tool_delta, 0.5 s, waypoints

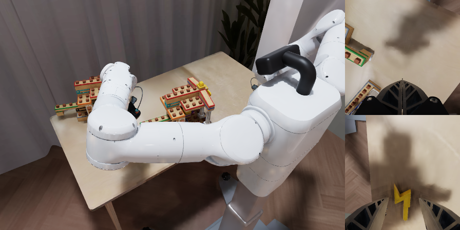R 491 943 1012, 20 97 16, -62 0 79, 42. L -196 741 685, -10 99 14, -57 6 -82, 0. Camera 957, 0 71 70, 100 0 0

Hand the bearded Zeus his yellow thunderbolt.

R500500500501501501458 L503471479517507494531
